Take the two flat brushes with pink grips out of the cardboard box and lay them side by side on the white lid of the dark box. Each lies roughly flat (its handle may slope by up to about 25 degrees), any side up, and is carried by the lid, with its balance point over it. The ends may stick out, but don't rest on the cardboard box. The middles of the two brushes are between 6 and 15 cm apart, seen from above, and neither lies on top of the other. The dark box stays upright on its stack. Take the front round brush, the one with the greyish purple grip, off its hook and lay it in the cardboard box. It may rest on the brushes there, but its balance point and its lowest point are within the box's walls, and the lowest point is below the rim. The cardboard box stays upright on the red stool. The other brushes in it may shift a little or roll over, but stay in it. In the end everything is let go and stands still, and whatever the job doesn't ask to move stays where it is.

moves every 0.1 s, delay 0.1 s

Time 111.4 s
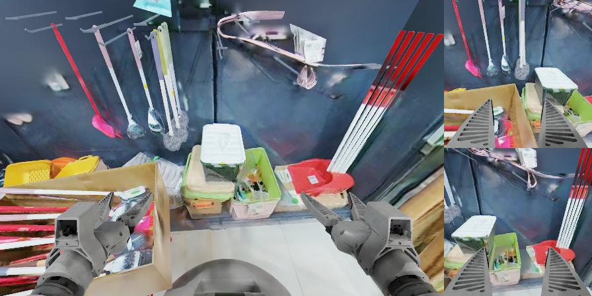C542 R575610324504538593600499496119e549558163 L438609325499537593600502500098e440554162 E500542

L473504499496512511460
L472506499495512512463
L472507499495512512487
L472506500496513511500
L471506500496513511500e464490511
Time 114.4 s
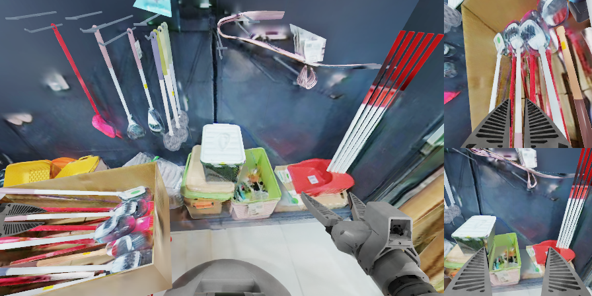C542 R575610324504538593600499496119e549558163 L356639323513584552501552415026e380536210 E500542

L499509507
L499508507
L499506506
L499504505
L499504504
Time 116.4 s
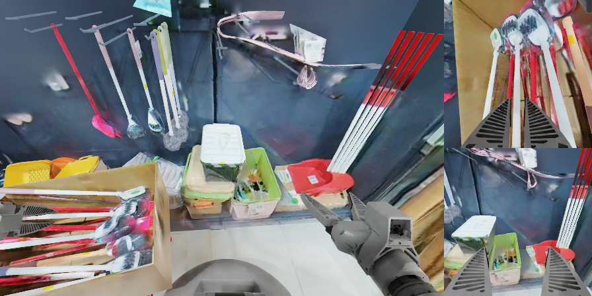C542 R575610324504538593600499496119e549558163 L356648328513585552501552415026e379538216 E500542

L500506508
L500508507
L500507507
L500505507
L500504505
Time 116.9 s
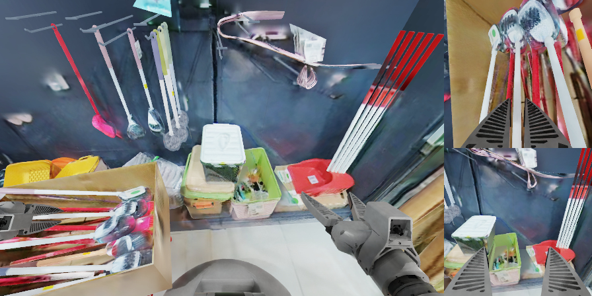C542 R575610324504538593600499496119e549558163 L357653331513584552501552415026e378539221 E500542

L500503504
L500503504
L500503504500501501500
L500503504
L500503503
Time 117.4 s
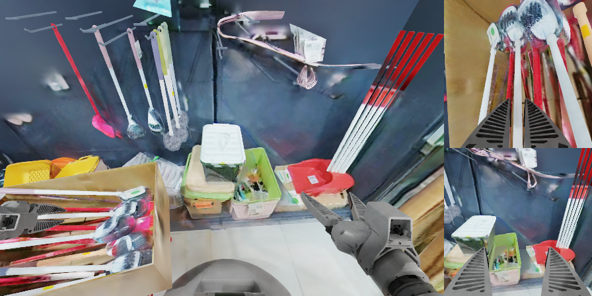C542 R575610324504538593600499496119e549558163 L357655333512585552500552415026e378539224 E500542

hold
hold
hold
hold
L500499500500500500473
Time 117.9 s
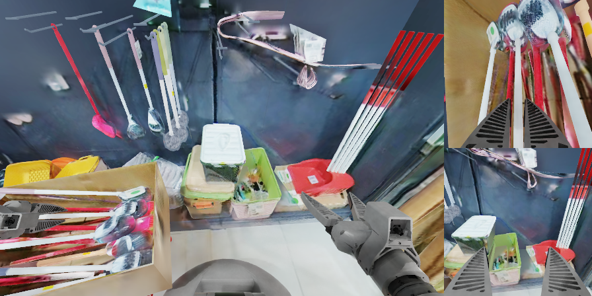C542 R575610324504538593600499496119e549558163 L357656333512585552500552415026e378539225 E500542

L500499500500500500473
L500500500500500500485
L501500500500500500485
L501500500500500500485
hold
hold
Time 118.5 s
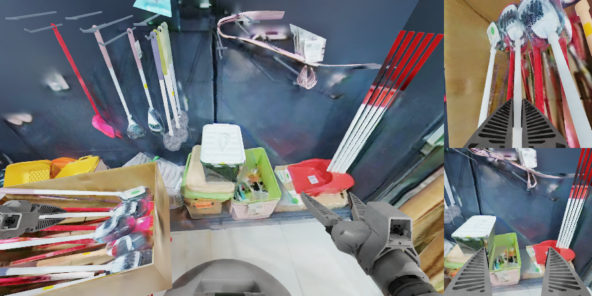C542 R575610324504538593600499496119e549558163 L357655333512584552500553415015e378539224 E500542

L500494499
L501489499
L500481499503500496490
L500474499506500493490
L499468499509500492490
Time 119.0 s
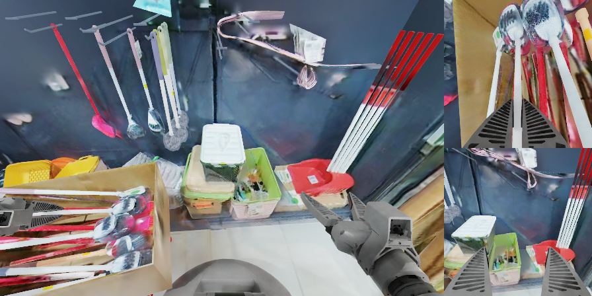C542 R575610324504538593600499496119e549558163 L357649334515582555501555417015e378539222 E500542

L499467498510501491490
L498466498511501490490
L497461502513501489490
L497460502513501489490
L496460503513501490490
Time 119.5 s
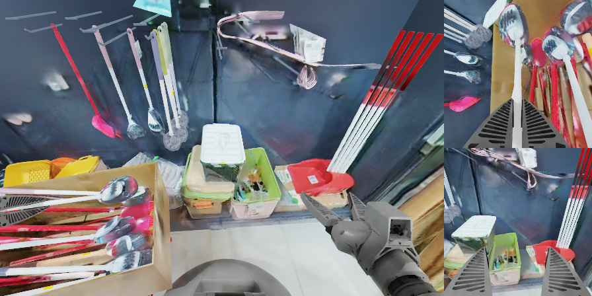C542 R575610324504538593600499496119e549558163 L357632332530567568511569428015e378540221 E500542

L497475503508501494490
L497489504503501499490
L500495504
L501497503
L500498501
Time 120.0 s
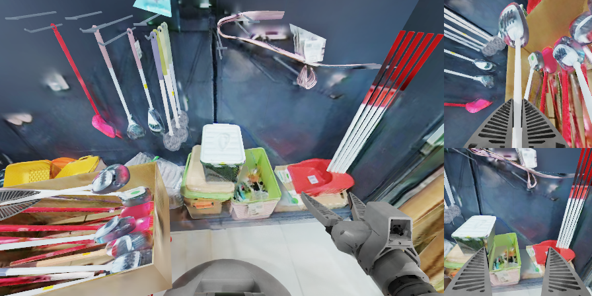C542 R575610324504538593600499496119e549558163 L356624333535558573515574434015e378541227 E500542

hold
hold
hold
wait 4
L511500501501499500490
L521500501502499500490
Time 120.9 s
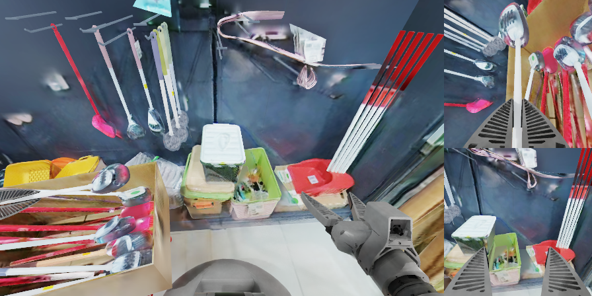C542 R575610324504538593600499496119e549558163 L356622334535558574515575435015e378541225 E500542

L531507494502498501490
L534506495503498501490
L536505495503498500490
L535503497503498501490
L535501497504498501490
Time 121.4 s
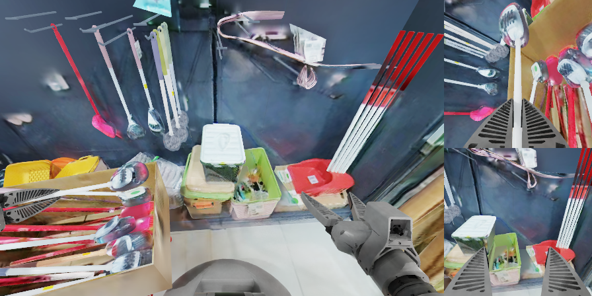C542 R575610324504538593600499496119e549558163 L373623334532554578515578440015e383544205 E500542

L534500498504497501490
L533500499504497501490
L535501499504498501490
L534500499504498501490
L534499499504498501490
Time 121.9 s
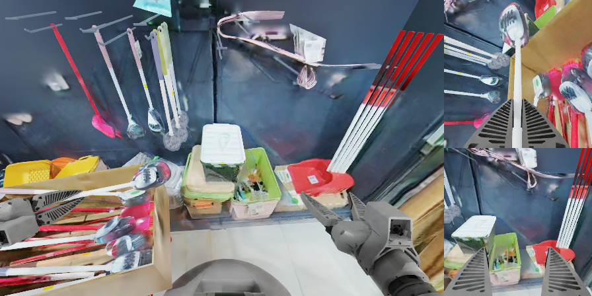C542 R575610324504538593600499496119e549558163 L391623334529549582515583446015e391549191 E500542

L534499499504498502490
L533499500504497502490
L533498500504497501490
L533497500505498501490
L533498501505498501490
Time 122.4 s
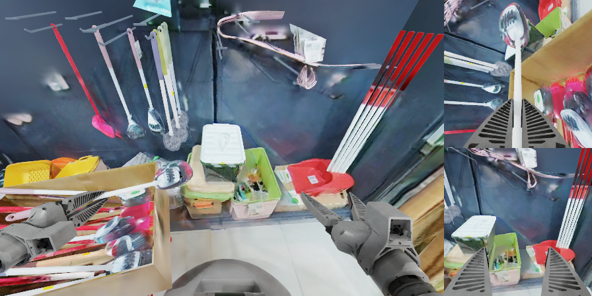C542 R575610324504538593600499496119e549558163 L408623334526544586515586451015e399554183 E500542

L532498501504497501490
L530497505503496501490
L529496508502496500490
L527495515500495499490
L526497519499494498490
